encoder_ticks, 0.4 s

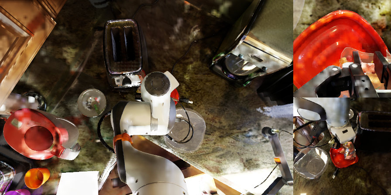R joints -1 3 -12 -136 2 140 5, 488 -111 68, -2 2 -100, 34 94 2, 24. Camera 384 -60 996, 13 -4 -99, -25 -97 0
2033,2079,1913,501,2075,3638,2101,24

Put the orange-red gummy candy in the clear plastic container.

1984,1845,1864,416,1987,3503,1888,0
